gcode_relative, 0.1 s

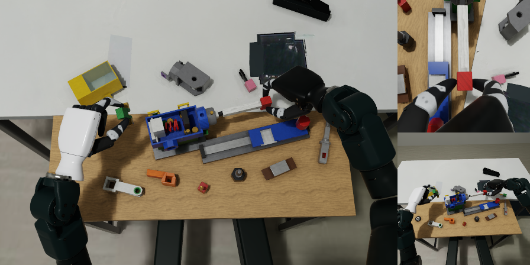R 527 -110 120, -7 50 -86, 97 24 6, 16, tips 7 76 187, 23 116 185, 7 87 132, -14 98 127, -34 112 121. L 469 197 203, 52 -79 -32, 82 36 46, 22, tips 11 103 181, 1 134 195, 15 94 146, 37 102 140, 57 114 131. Camera 180 39 1017, 29 0 -96, 1 -100 0

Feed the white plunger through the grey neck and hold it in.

T1 G91 G1 X-0.4 Y2.2 Z-0.2 A0.0 B0.0 C0.0 S0.0
T2 G91 G1 X0.0 Y0.0 Z0.0 A0.0 B0.0 C0.0 S0.0
